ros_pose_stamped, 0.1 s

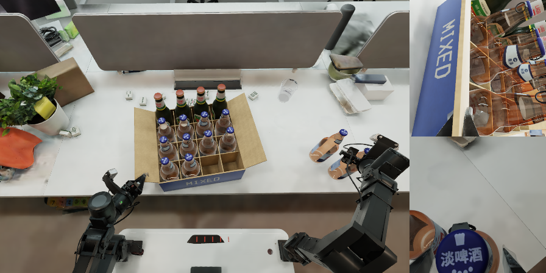R 302 -566 180, 63 -41 -66, -54 -84 -1, 62. L 234 226 154, 84 -40 -37, 9 -56 82, 4. Camera -8 2 896, 48 0 -87, 0 -100 0
right_pose: {position: {x: 0.3017, y: -0.5662, z: 0.1797}, orientation: {x: 0.872, y: -0.260, z: 0.398, w: 0.115}}
right_gripper: {position: 0.0619}
left_pose: {position: {x: 0.2344, y: 0.2259, z: 0.1539}, orientation: {x: 0.786, y: 0.260, z: 0.405, w: 0.388}}
left_gripper: {position: 0.0041}

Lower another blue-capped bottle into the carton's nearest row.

right_pose: {position: {x: 0.3104, y: -0.5744, z: 0.1730}, orientation: {x: 0.868, y: -0.263, z: 0.405, w: 0.121}}
right_gripper: {position: 0.0533}
left_pose: {position: {x: 0.2345, y: 0.2259, z: 0.1542}, orientation: {x: 0.786, y: 0.260, z: 0.405, w: 0.388}}
left_gripper: {position: 0.0000}
